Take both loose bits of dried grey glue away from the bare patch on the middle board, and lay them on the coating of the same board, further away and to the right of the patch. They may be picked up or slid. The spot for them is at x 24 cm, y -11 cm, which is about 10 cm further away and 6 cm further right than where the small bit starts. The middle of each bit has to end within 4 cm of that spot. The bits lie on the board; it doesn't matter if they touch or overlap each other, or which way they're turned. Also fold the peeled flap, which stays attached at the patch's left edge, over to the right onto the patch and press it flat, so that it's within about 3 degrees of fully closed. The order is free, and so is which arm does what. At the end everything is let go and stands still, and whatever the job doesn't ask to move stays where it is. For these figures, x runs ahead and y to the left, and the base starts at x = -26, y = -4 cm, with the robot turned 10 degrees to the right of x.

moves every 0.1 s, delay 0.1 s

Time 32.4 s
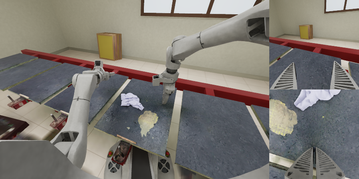C538 R548636384500600502508498600006e590517322 L441610442495542591600504504119e435589285 E500539

R502506506
R502506506
R502505503
R502503501
R502503500
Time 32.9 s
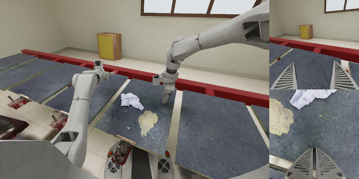C538 R549637386500600502508498600006e589518323 L441610442495542591600504504119e435589285 E500539

R502503500
R502503501
R502503501
R502503500
R502503500
R502503500
R502503500
R502502500
R502503500
R502503500
R502502501500499499514
R502502501500499499514
R502503501500499499509
R502503500
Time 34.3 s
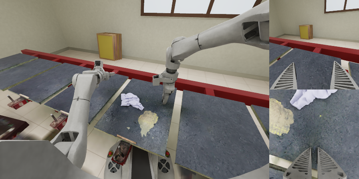C538 R549637386500600502507498600017e589518323 L441610442495542591600504504119e435589285 E500539

R502503500
R502503500
R500498500500500500500
R498493499500501500500
R487487497500503500500
R477482496500504500500
R477490497501503499500
